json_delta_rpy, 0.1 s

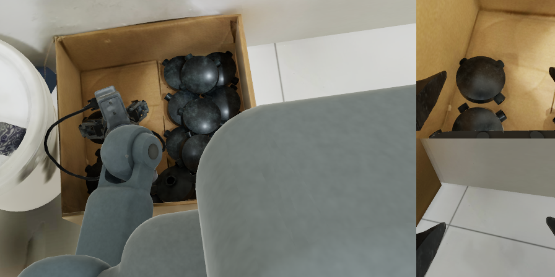R 309 -335 237, 79 21 -57, 26 -97 1, 101. L 402 239 149, 54 22 -81, 28 -96 -8, 101. Camera 36 73 1245, 24 -3 -97, -14 -99 0

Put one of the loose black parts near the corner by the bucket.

{"left": {"position": {"x": -0.8, "y": 6.2, "z": -12.0}, "rotation": {"roll": 1.1, "pitch": 2.6, "yaw": 3.3}}}
